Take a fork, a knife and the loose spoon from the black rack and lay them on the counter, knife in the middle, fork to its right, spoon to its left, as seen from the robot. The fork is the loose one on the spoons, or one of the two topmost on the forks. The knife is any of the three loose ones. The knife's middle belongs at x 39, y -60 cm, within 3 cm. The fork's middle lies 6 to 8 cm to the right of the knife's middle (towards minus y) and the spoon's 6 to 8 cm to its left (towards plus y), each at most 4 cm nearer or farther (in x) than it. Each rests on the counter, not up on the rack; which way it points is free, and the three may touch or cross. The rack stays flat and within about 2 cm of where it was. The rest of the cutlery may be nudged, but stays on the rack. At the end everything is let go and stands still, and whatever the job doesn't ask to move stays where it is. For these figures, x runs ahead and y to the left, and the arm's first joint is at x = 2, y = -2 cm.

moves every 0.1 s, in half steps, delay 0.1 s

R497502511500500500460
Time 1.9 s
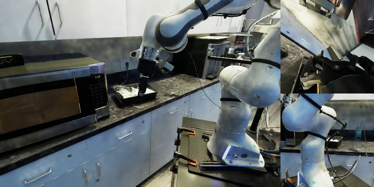C524 R499576391479594474502474403088e622472383

R495504523500500500460
R486508557501504499460
R480510589501508499460
R467516633506518497460
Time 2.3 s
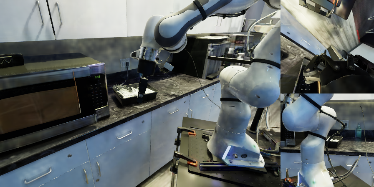C524 R499577394479594474500473404062e620472384

R456522665510526493462
R450528683513534490472
R443532690513538487481
R437538690513542484491
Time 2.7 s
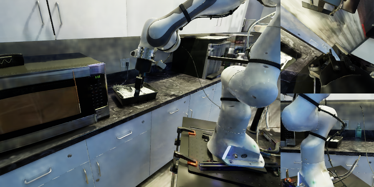C524 R494580418477595480483476404019e608470386

R434540690513544484500
R428542690513546484500
R427544689513546484500
R424546689513546484500
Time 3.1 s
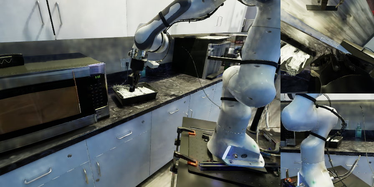C524 R486585444479597489461481410019e590471391

R421548689513546484500
R419550689513548484500
R416552686513548484500
R414554682511544486500
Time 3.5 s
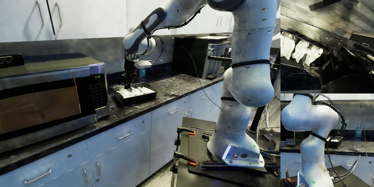C524 R479590467483599498443489419019e572477397

R414554676507540487500
R420550656504528490500
R425544639501520493500
R439532605499512496500
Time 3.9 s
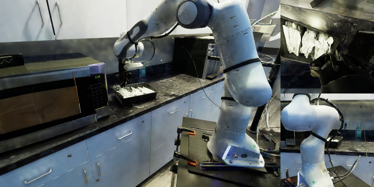C524 R468598493489599506428497430019e553490407

R451522575497506497500
R464510543
R473502521
R480498509
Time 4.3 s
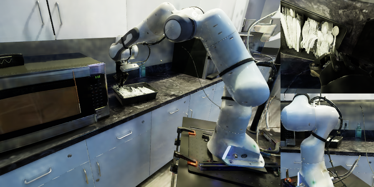C524 R464601502491599507427498432019e546498412

R486496503
R490498502
R496500501
hold
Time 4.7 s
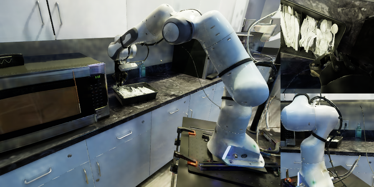C524 R462601503491599505427497432019e545500414

hold
hold
hold
hold
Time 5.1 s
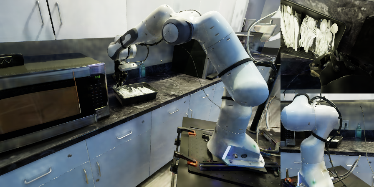C524 R462601503491599505427496432019e545501414

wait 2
R503508497
R503516494500502500500
R504540493500506500500
R504562490501510501500
R504568493501508501500
R503566497504506501500
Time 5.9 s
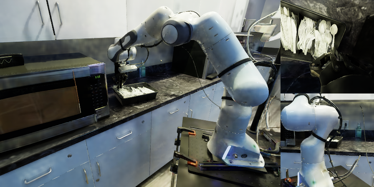C524 R462606502491600504425496434019e544502414

R503550500
R501536501
R500518500
R500508500
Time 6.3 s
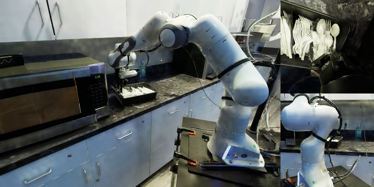C524 R462613501492600504423496436019e542505415

R503508500
R503508500
R503508500
R503508497
R504508496501500501481
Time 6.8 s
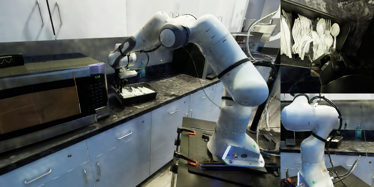C524 R462613502491599505423496436019e542505415

R506506494501500501481
R507506496500500500483
R506508491499500499491
R504508493499500499491
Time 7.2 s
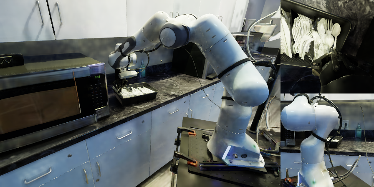C524 R462613502490599506423496436009e542504415

R504508493499500499491
R504500493
R504492493
R504472493
R504450493
R504440493
R507432493
R511442494
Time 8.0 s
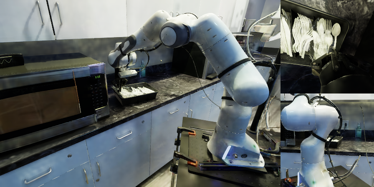C524 R461611502489599507423496436009e543503414

R513456496
R514470497
R514478497500500494491
R513480498500498494491
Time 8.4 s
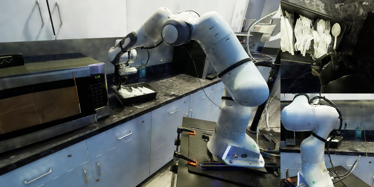C524 R461607501488599506423495436009e544502414

R511478500
R511478500
R507482501
R504488501
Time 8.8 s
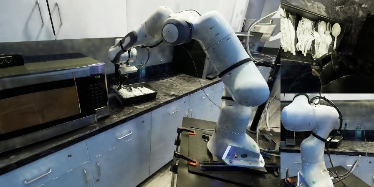C524 R462605501490599506423496436009e544501413

hold
hold
R499506501
R499506501
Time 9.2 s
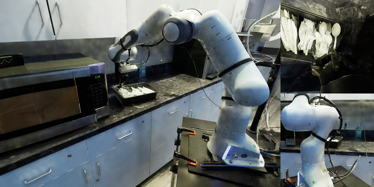C524 R463604501491599506424497436009e545500413

R499506501
R499506501
R497504503
R497504503
R497504503
R497502503
R497502503
R496500504
R496500504
R496500504
R506500508
R516500513
R547500524500498500491
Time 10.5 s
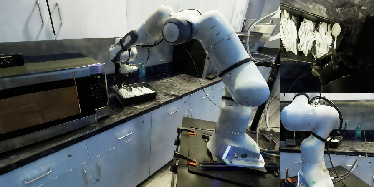C524 R463604501491599506423497436009e545500413

R575502535499496499491
R616502547497486497491
R643500554497478497491
R665494555496474496491
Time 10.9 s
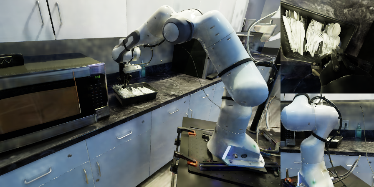C524 R475606509494600505425499434009e548499416

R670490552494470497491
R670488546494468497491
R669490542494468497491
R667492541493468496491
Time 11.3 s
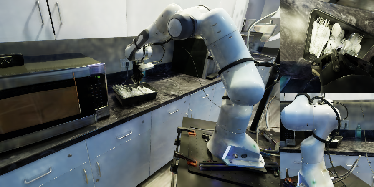C524 R501606521497600503433500426000e555496421

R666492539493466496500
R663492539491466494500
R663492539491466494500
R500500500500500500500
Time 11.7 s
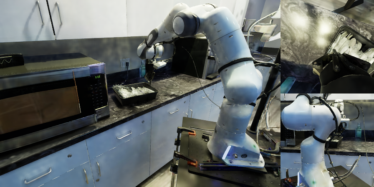C524 R523607529501600502442502418000e561494424

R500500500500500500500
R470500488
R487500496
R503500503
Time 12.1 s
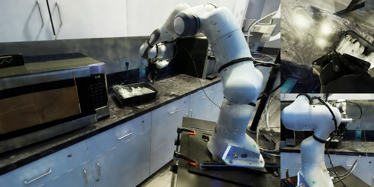C524 R526607530501600501443502418000e562494426

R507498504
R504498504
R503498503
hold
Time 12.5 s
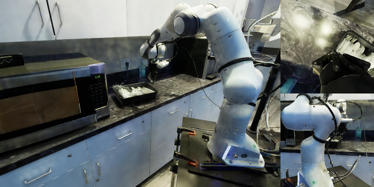C524 R527607531501600501443502418000e562494426

hold
hold
R489498497501498501519
R482498493501498501519
R457496481501500504517
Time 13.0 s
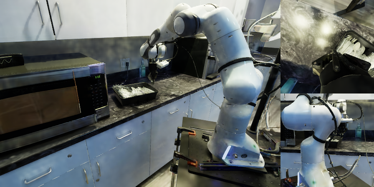C524 R526607531501600501443502418006e562494426

R436494471503500506508
R408492457504502510500
R386488445506506514500
R376486438506508517500
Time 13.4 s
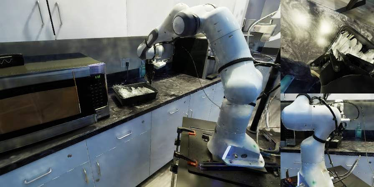C524 R517607528499600504445503417019e561494424

R375486431506508520500
R390488432504508518500
R409490436502508516500
R437492450500508511500
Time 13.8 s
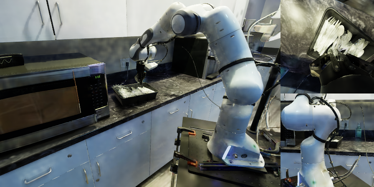C524 R496605520493599509444503417019e557494420

R459494459499508510500
R480494472497508509500
R493496476496506507500
R498496479497506506500
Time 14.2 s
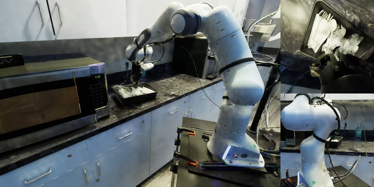C524 R491605518491599510443503418019e556494418

R500496480497506506500
R500496480497506506500
R501498479496506504500
R500498480496504504500
R498498484
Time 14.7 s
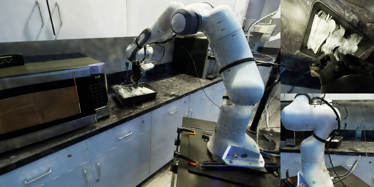C524 R491605516490599509441501419019e556493418

R500498492
hold
hold
hold
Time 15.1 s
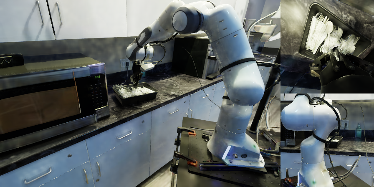C524 R491604515489599508441500419019e557492417

R499502504
R499502504
R499502504
R499502504
R499502504
R499502504
R499502504
R510504504499502499500
R521508504
R548520505493510493500
R571532505489514489500
R564548504487514490500
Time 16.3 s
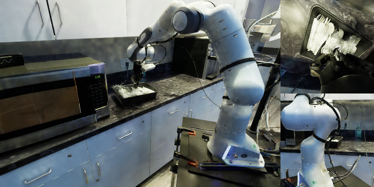C524 R494605516490599508439500421019e557492417

R548558499487512490500
R525554497490508493500
R510546493494504494500
R501528496496502496500
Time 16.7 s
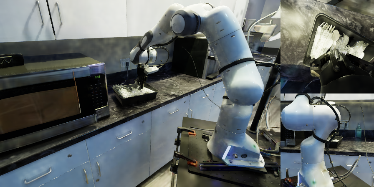C524 R502614516494600503435499424019e556494420

R497514497
R494504500
R493500501
R493500501
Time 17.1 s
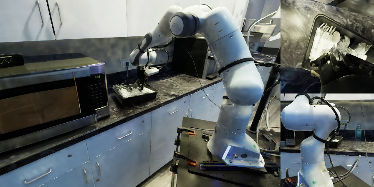C524 R502615516495600503435499424019e556495420

R493500501
R496500501499502501481
R499502501497502500481
R499502501499500499483
R501502501499500499493
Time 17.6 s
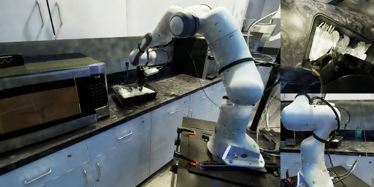C524 R502615516495600503434499425007e555495420

R503502500499500499493
R504502499499500499493
R504494499
R504486499
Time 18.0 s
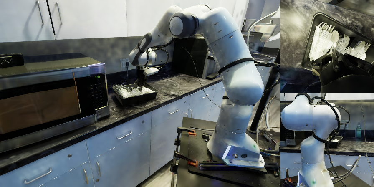C524 R501615516495600503434499425007e555495420

R503462500
R503440500
R506430500
R508430497
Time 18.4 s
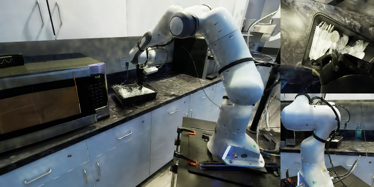C524 R500611516494600502434497425007e556495420

R513446496
R513466493
R513480493
R513488493
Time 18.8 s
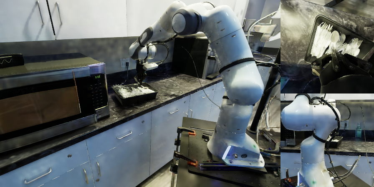C524 R500606517493600501434497425007e557493419

R513488493
R514488494
R511488494
R508490491
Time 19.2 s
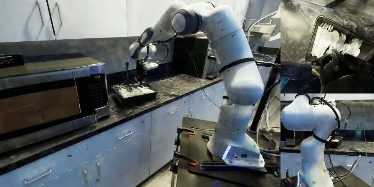C524 R501605517495600502434499425007e558493419

R507494490
R506498491
R504500496
hold
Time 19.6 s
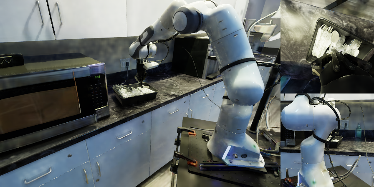C524 R502604516496600502434499425007e558492418

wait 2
R497502503
R497502503
R497502503
R497502503
R497502503
R497502503
R507502507
R518502510
R550504521500496500493
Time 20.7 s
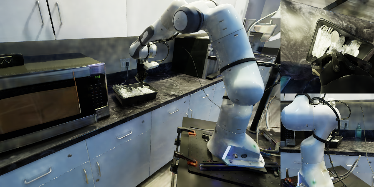C524 R502604516496600502434499425007e559491418

R575504529499492499493
R614504541497484497493
R641502548496476496493
R658502551496472496493
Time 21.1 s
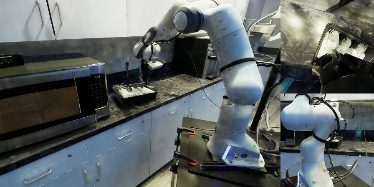C524 R513605520498600502436500423007e561491420

R663504551494470494493
R650524544494470494493
R635546537493470493493
R598578526494474494493
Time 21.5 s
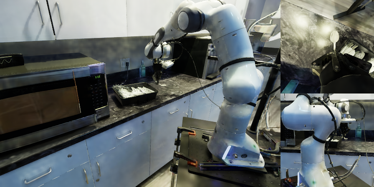C524 R538607529501600501446501416007e567491424

R567604523496478496493
R531608517497484497493
R507600513499488501493
R494574511499492504493
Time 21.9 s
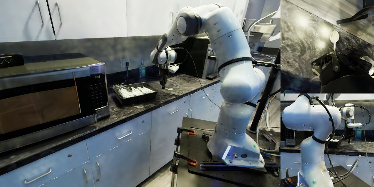C524 R550621531506600499454501411007e567495430

R489552511500496506493
R489528514499496507493
R490514516499498507493
R490508516499498507493
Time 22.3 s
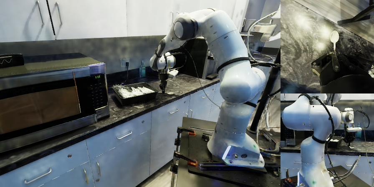C524 R550627530506600499455502411007e565498432

R490506516500498508493
R490506516499498507514
R489506514499498507512
R493506513500498506512
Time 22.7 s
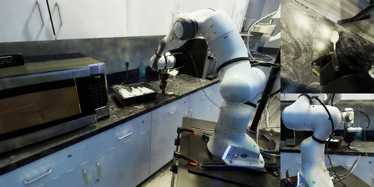C524 R550627531505600499455501411015e566498433

R494506509
R497506506
R497504503
hold
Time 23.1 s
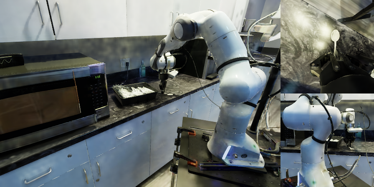C524 R549628532503600499455500411019e566499434

hold
hold
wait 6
R500486497500500500505
R500474497500500500505
